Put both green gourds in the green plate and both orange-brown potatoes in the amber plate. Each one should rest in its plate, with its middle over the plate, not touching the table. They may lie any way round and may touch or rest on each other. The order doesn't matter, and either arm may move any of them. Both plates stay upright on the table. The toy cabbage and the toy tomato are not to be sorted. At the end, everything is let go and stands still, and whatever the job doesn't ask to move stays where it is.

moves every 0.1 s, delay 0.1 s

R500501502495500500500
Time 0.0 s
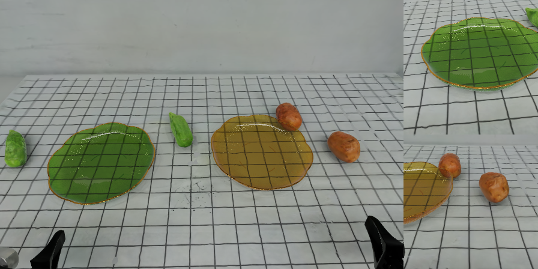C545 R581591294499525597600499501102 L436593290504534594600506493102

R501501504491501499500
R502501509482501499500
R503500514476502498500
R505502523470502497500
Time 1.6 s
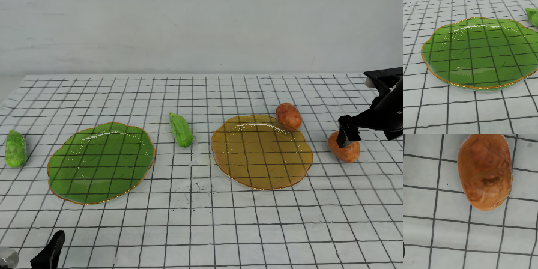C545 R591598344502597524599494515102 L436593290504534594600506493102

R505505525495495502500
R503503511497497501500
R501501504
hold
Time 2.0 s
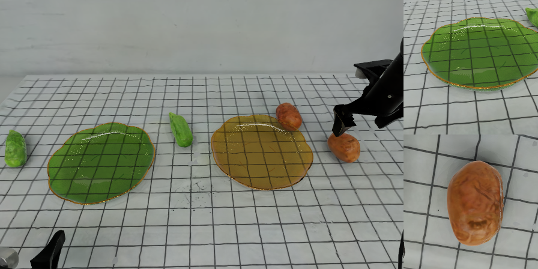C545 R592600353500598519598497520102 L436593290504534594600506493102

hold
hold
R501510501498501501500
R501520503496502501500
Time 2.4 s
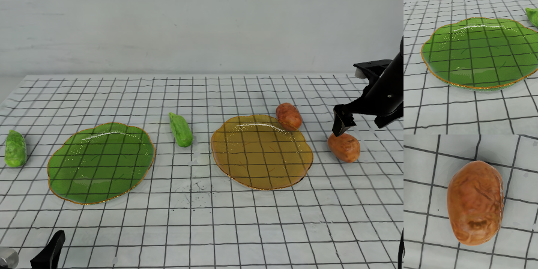C545 R592600353499598518598497520102 L436593290504534594600506493102

R501537506495505501500
R501549510494508501500
R500548510494507501500
R500543508494505501500
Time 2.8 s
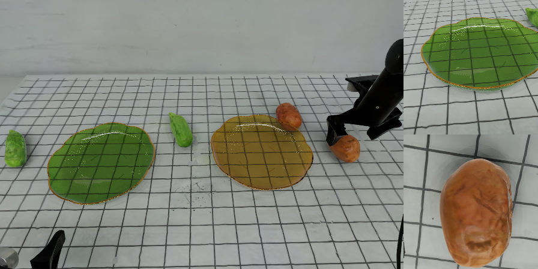C545 R593612354498599511599500516102 L436593290504534594600506493102

R499528507497502500500
R499518506499501500500
R499506505500501499460
R498499504501501499460
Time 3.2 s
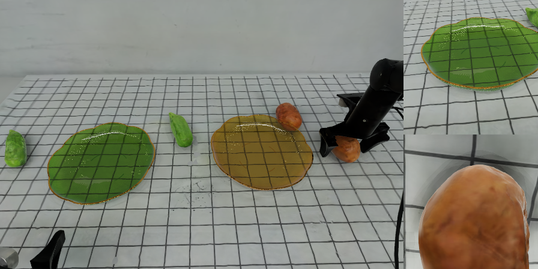C545 R593622354498600505599502513095 L436593290504534594600506493102

R498496504501500499460
R499497502501500499460
R499498501501500499460
R499499501501500499460
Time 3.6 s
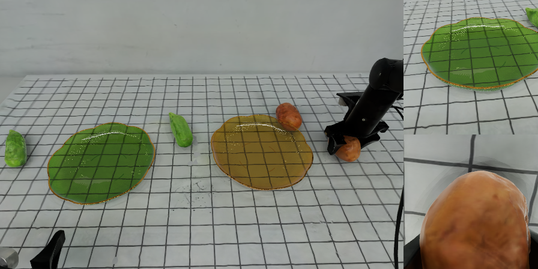C545 R593622355498600505599501512056 L436593290504534594600506493102

R499499500500500499460
R499499500500500499460
hold
hold
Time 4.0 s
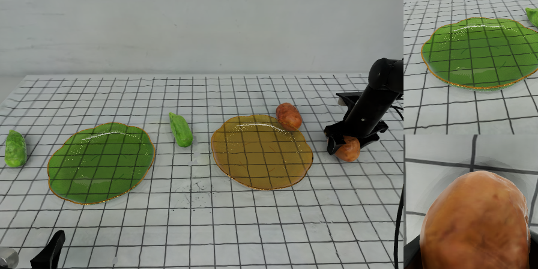C545 R593622355498600505599501512056 L436593290504534594600506493102

hold
hold
hold
R499489500503500500505
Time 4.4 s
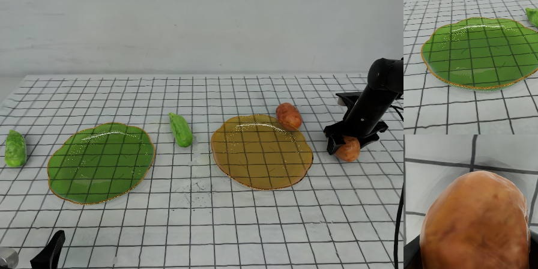C545 R593622355499600505599501512056 L436593290504534594600506493102

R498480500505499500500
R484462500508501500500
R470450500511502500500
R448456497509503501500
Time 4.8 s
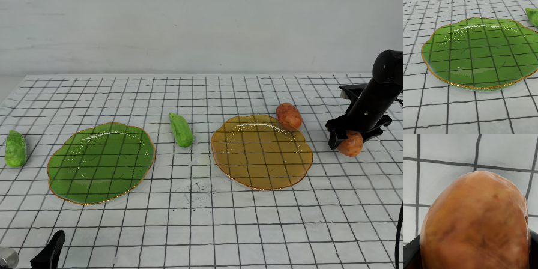C545 R590614356499599511599499512056 L436593290504534594600506493102

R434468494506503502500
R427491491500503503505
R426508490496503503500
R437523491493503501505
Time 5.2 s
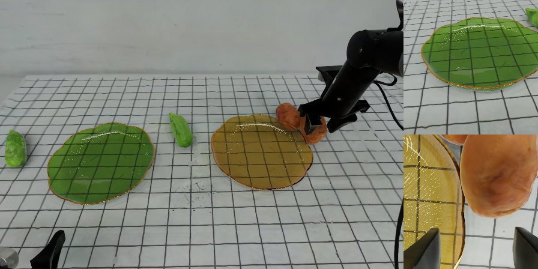C545 R569604355498598519600500510049 L436593290504534594600506493102

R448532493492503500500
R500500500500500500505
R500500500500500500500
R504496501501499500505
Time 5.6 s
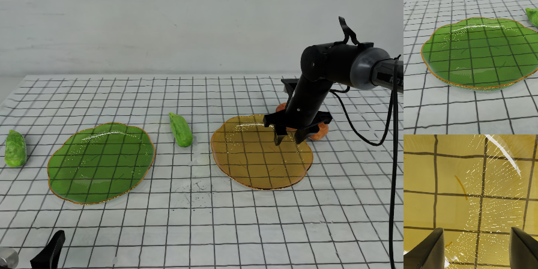C545 R555609353498599514600501508043 L436593290504534594600506493102

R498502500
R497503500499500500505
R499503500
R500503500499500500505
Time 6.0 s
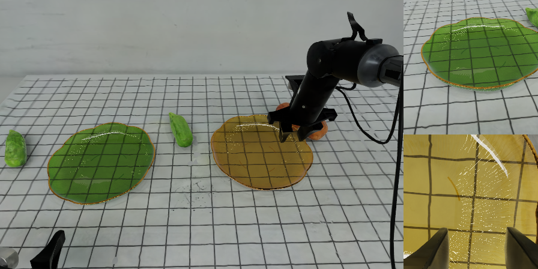C545 R556608353498599515600501508037 L436593290504534594600506493102

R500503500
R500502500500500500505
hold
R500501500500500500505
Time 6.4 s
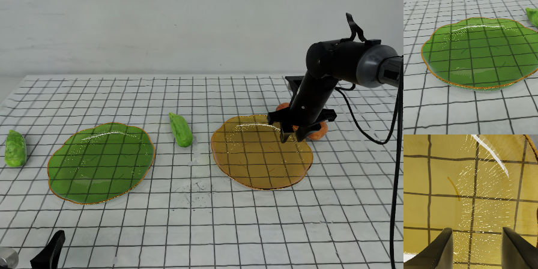C545 R556608353498599514600501508032 L436593290504534594600506493102

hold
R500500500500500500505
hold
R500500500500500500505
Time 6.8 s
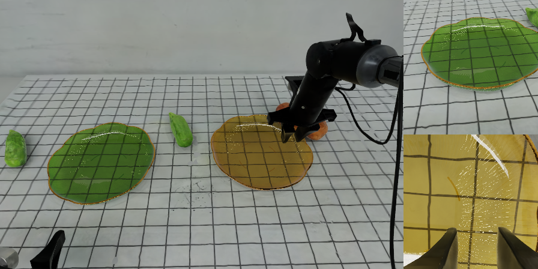C545 R556608353498599514600501508026 L436593290504534594600506493102

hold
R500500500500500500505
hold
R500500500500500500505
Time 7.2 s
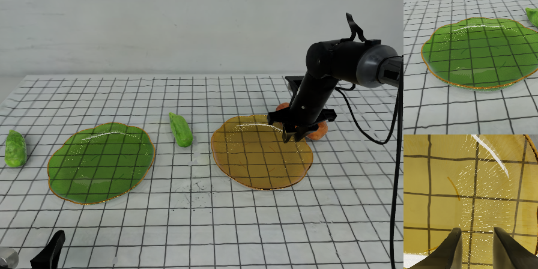C545 R556608353498599514600501508020 L436593290504534594600506493102

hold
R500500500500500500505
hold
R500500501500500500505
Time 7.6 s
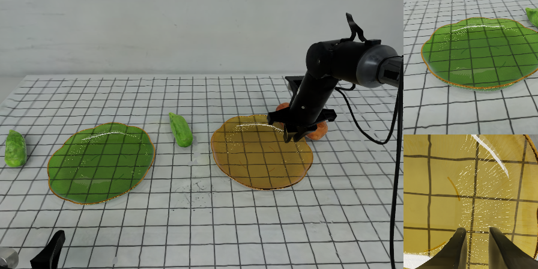C545 R556608353498599514600501508014 L436593290504534594600506493102

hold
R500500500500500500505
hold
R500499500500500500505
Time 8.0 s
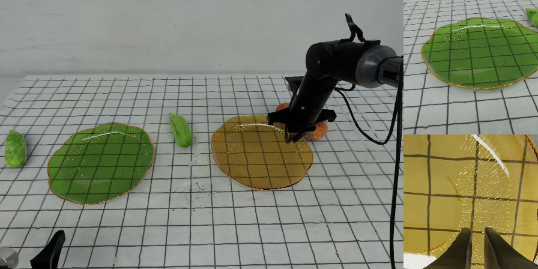C545 R556609353498599514600501508008 L436593290504534594600506493102

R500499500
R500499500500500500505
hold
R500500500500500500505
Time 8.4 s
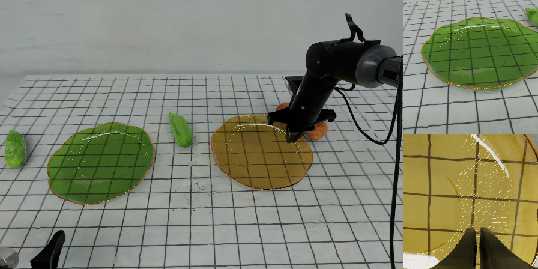C545 R556609353498599514600501508003 L436593290504534594600506493102

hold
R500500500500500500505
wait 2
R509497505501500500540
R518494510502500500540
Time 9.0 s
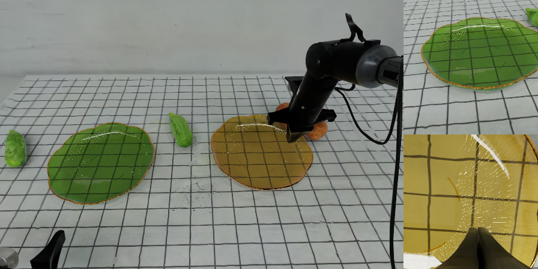C545 R556609353498599514600501508006 L436593290504534594600506493102

R537488520504498501540
R554485527505496501540
R560484530506495500540
R558484529506495500540
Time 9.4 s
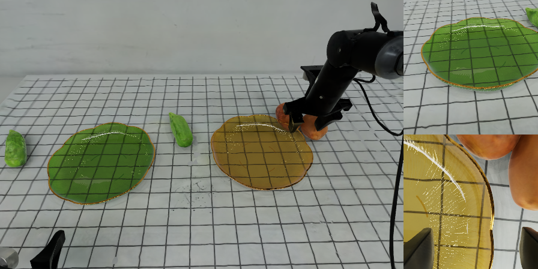C545 R568604360497598519599501510067 L436593290504534594600506493102

R542488521505496500524
R529492514503497500510
R514497507
R505500503
